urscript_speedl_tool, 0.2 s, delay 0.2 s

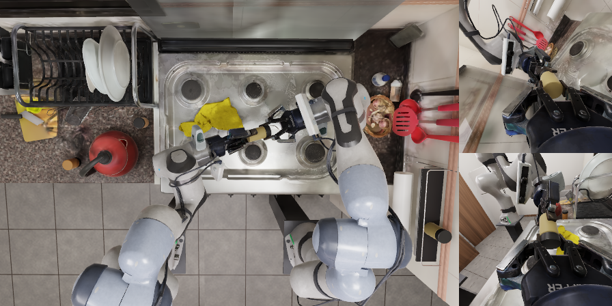R 117 1169 -62, -89 26 -37, -32 21 92, 43. L 77 1155 -71, 93 26 28, -8 86 -51, 42. Camera 1372, 0 99 -11, 100 0 0

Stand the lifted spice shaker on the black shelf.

speedl(in_tool([0.002, -0.002, 0.001, 0.01, 0.01, -0.01]), a=5) # right
rq_move(245) # right
speedl(in_tool([-0.002, -0.005, 0.000, 0.01, 0.00, 0.01]), a=5) # left
rq_move(1) # left
